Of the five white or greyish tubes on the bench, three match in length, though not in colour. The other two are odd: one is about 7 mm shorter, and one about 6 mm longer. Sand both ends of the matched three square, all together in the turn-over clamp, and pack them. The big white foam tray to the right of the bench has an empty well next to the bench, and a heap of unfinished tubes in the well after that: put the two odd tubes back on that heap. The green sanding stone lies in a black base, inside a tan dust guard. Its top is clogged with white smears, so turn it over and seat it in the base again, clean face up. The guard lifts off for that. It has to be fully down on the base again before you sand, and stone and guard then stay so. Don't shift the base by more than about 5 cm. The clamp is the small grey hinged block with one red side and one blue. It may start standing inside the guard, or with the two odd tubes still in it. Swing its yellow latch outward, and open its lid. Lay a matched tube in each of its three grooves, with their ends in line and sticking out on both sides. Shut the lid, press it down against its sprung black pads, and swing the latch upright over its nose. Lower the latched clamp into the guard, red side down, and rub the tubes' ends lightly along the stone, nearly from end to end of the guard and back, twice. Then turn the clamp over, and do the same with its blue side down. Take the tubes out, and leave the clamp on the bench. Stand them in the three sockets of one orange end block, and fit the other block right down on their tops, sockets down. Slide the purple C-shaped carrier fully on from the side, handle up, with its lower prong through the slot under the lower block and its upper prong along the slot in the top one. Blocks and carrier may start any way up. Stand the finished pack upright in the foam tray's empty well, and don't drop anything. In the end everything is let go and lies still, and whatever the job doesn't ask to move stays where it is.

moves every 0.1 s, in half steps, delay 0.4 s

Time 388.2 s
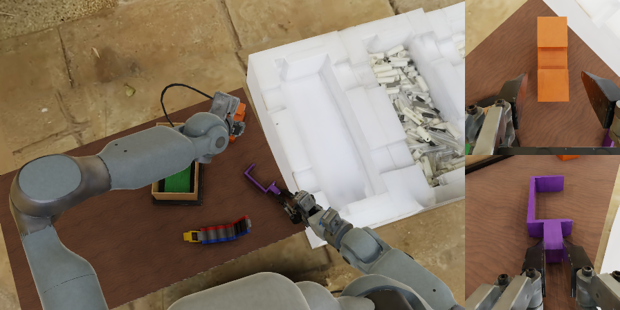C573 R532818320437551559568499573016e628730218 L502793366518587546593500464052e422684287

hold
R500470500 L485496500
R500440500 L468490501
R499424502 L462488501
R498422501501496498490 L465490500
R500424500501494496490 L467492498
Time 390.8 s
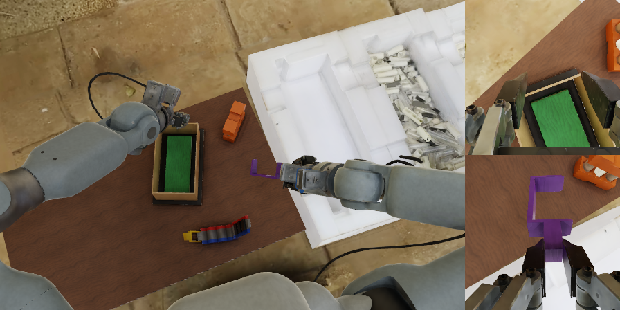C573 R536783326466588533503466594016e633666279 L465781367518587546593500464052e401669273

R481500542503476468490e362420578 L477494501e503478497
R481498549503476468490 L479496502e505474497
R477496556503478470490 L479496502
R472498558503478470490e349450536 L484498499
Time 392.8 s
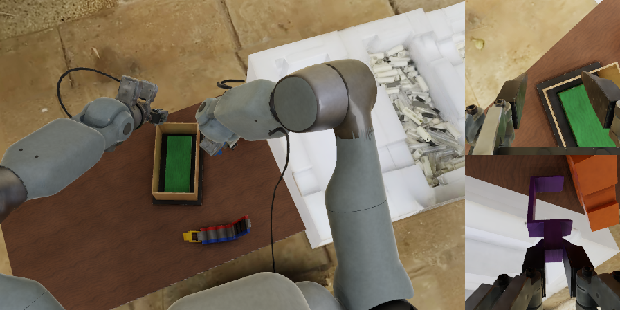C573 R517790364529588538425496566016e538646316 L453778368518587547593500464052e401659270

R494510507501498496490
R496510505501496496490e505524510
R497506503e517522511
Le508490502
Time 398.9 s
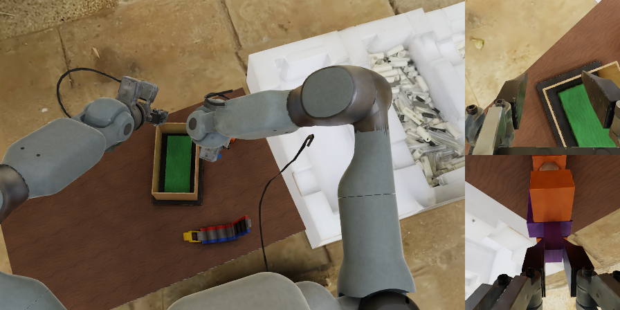C573 R503796371517586548406500534016e552666324 L453778368518587546593500464052e403657271

hold
hold
hold
R502486501
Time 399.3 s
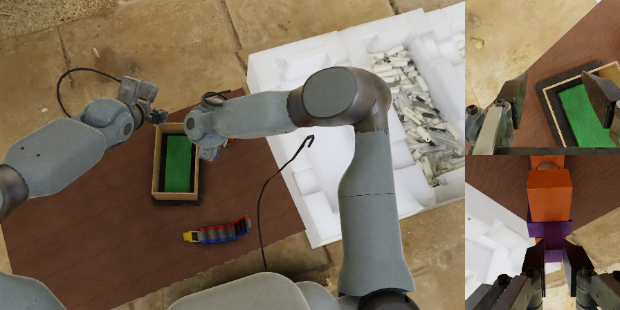C573 R502796372517586548406500533016e553667324 L453778368518587546593500464052e403657271

R502470501
R518446501
R534428504499502502490e559456493
R556452502500504500490e569472493
R565484501502504501490
R567502493500504500490
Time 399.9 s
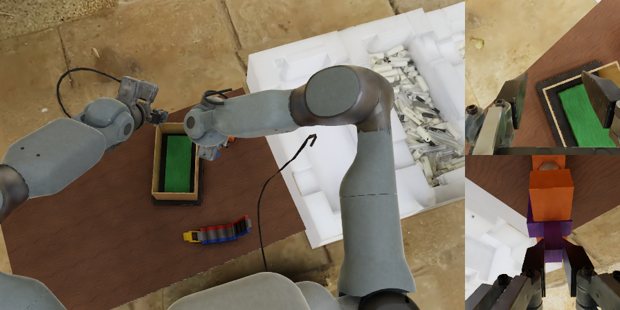C573 R503793371517586547406501533016e555666324 L453778368518587546593500464052e403657271

R572500497
R570496502502504501490
R571498500
R569500500500504500490
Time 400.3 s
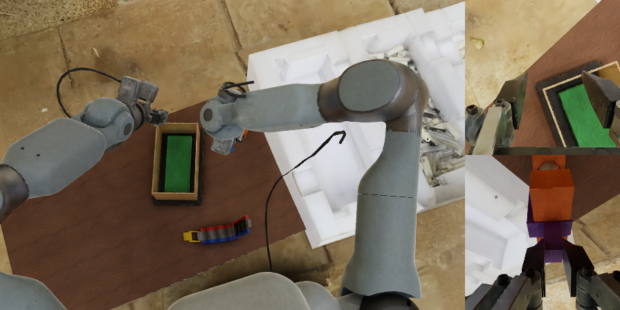C573 R516786371519587546407501536016e568660322 L453778368518587546593500464052e403657271

R571498498500506500490
R569498500
R569500500500504500490
R571500500
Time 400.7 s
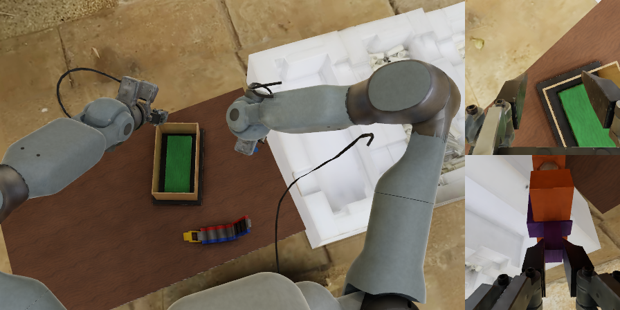C573 R529786371519586546408500538016e578659320 L453778368518587546593500464052e403657271

R569500500502504501490
R569498500
R570498498500504500490
R569498500e554506472
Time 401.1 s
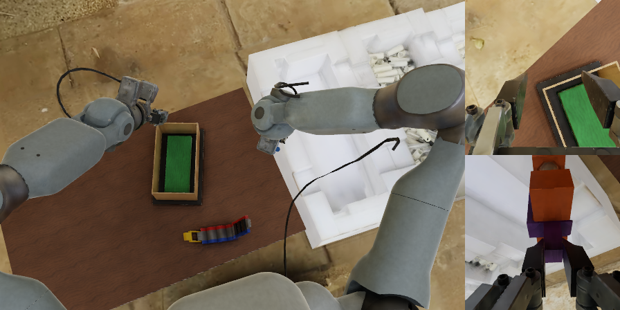C573 R543787371521587546409500541016e588658317 L453778368518587546593500464052e403657271

R568500502500504500490e555508470
R571500498500506500490
R569500500
R550526500502504501490
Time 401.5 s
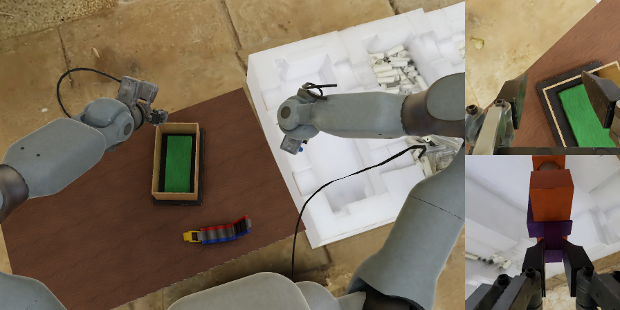C573 R557787371522586545410500543016e598657312 L453778368518587546593500464052e403657271

R535552500
R525552499
R517556499
R505562504
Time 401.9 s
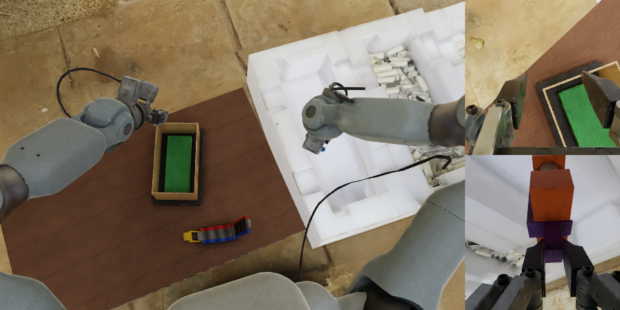C573 R571788371523586545411500546016e608659307 L453778368518587546593500464052e403657271

R502564501
R501538502
R501530504
R498530508
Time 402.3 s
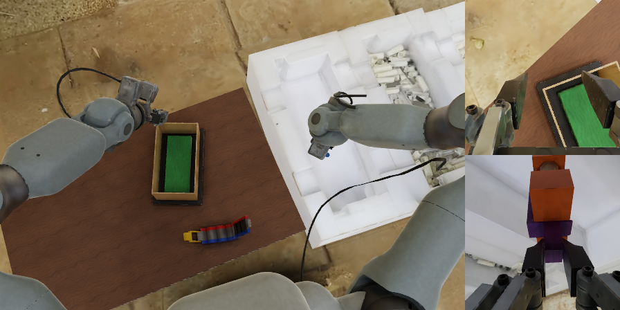C573 R575802370523586545411500547016e607665309 L453778368518587546593500464052e403657271

R499532504
R499524502
R499518504e499522502
R498514506e502520501
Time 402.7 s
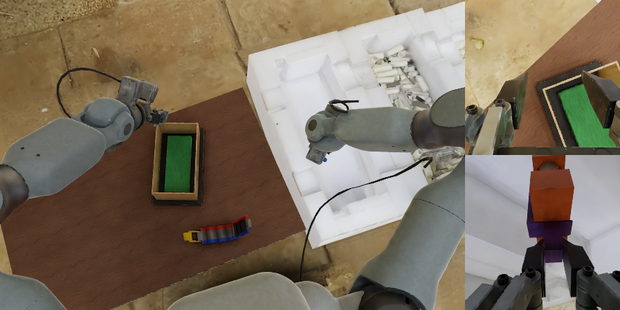C573 R575809370523586545412500547016e604670312 L453778368518587546593500464052e403657271

R501512504
R501512502
R499512502
R497510503
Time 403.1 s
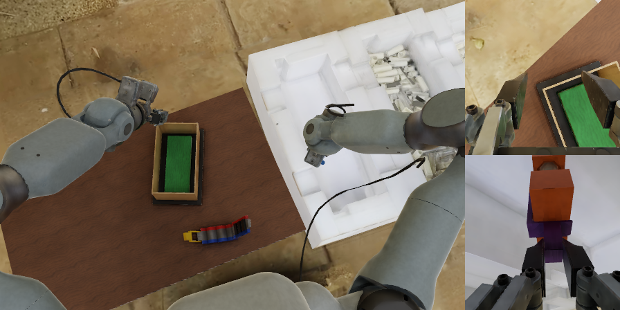C573 R575814370523586545411500546016e603674313 L453778368518587546593500464052e403657271

R499506504
R499502504
R496500505
R496498505
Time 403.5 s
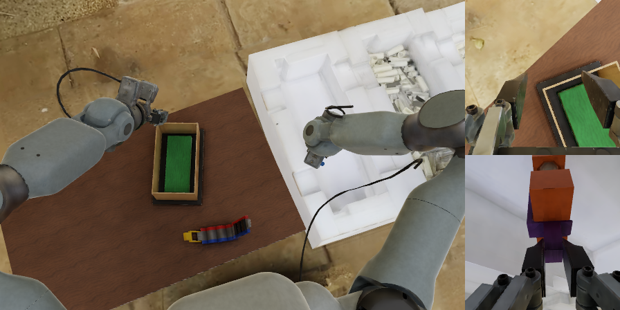C573 R575817370524586544412500547016e603676313 L453778368518587546593500464052e403657271

R496498505
R497498503
R497498503
R497498503
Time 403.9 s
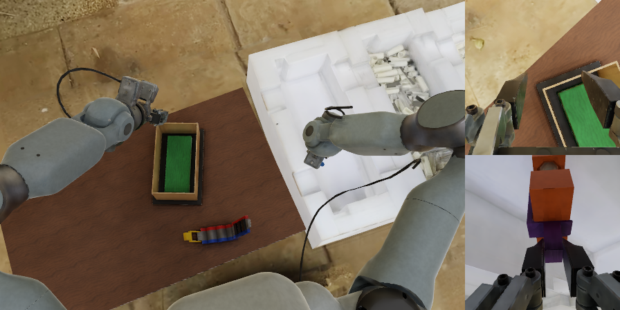C573 R575817370524586545412500547016e602677314 L453778368518587546593500464052e403657271

R497498503
R497498503
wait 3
R500504500
R499510502
R500510500
R502510501
R501510502
R499508502
R500506500
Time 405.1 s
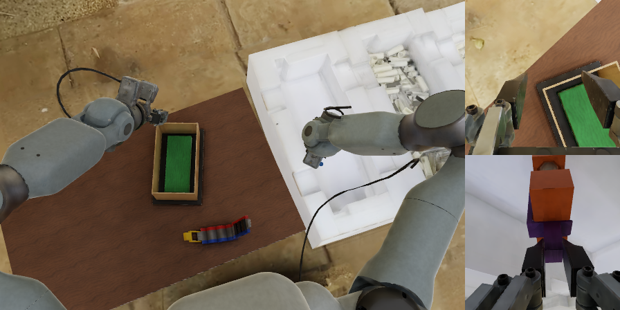C573 R575818371523586545412500547016e602678314 L453778368518587546593500464052e403657271

R500504500
R502506501
R500506500
R500504500
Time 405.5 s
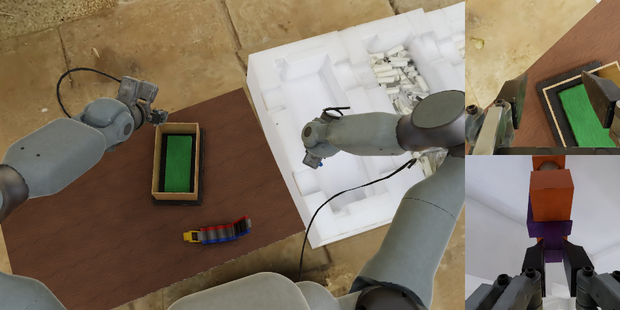C573 R575820371523586545412500547016e601679314 L453778368518587546593500464052e403657271

R500504500
R500504500
R500506500
R500506500
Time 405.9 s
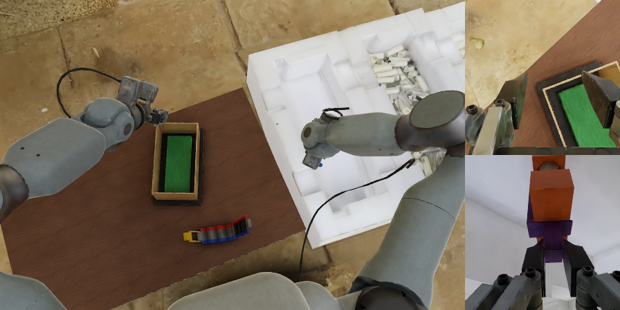C573 R575821371524586545412500547016e600680315 L453778368518587546593500464052e403657271

R502504501
R503506497
R501506496
R500500500
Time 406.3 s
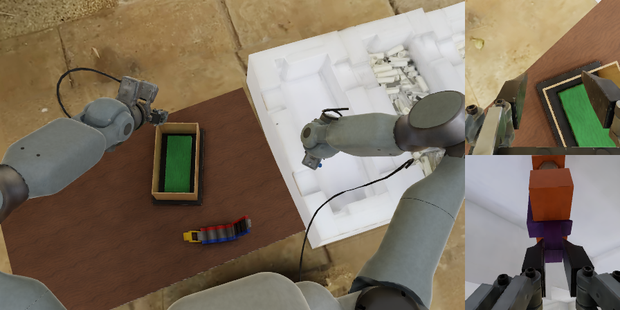C573 R575822371523586545412500547016e600680315 L453778368518587546593500464052e403657271

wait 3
R498502499
hold
R496502501
R493502502
R496502501
hold
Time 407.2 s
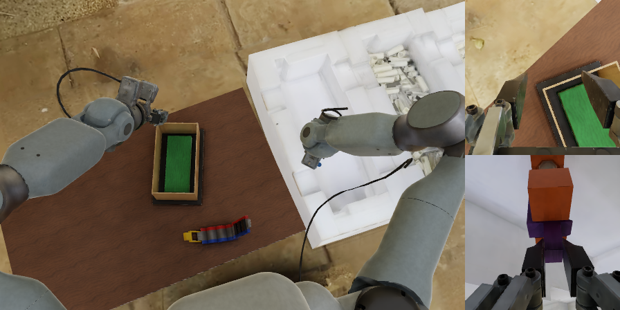C573 R575822372524586545412500547016e600681315 L453778368518587546593500464052e403657271

hold
hold
hold
R501502498500500500515
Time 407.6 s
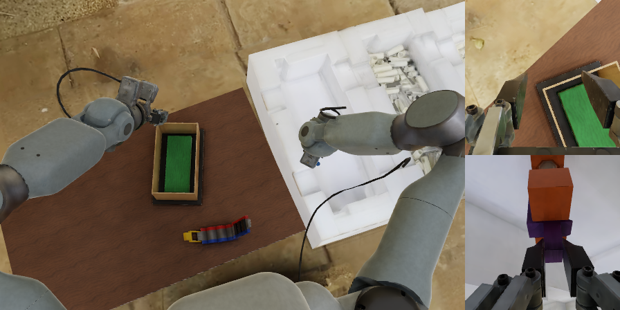C573 R574822372524586545412500547016e599681315 L453778368518587546593500464052e403657271

R501502498500500500515
R501502498500500500513
R500500500500500500505
hold
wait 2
